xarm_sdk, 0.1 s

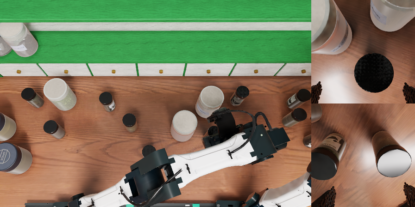R 253 -480 134, -3 3 -100, -74 -67 0, 71. L 222 -153 113, 43 21 -88, 34 -94 -6, 82. Camera 31 32 906, 36 0 -93, 0 -100 0
right.set_servo_cartesian([253.0, -480.0, 133.6, 179.9, 2.5, -48.1])
right.set_gripper_position(588)
left.set_servo_cartesian([221.7, -152.7, 112.5, -176.4, -28.2, 18.4])
left.set_gripper_position(681)

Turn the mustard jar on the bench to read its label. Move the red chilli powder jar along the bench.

right.set_servo_cartesian([269.4, -473.6, 152.6, 180.1, 0.0, -33.6])
right.set_gripper_position(593)
left.set_servo_cartesian([226.1, -123.8, 154.1, -178.8, -22.6, 21.9])
left.set_gripper_position(847)
